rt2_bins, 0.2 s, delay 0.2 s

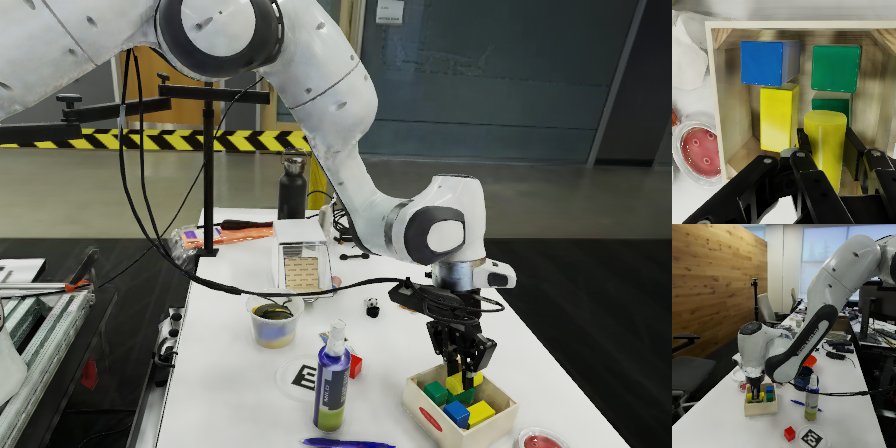R 708 57 63, 11 -27 -96, -37 88 -30, 29. Camera 354 -507 607, 18 90 -41, 98 -15 9

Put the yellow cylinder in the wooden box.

0 128 128 128 128 128 128 128
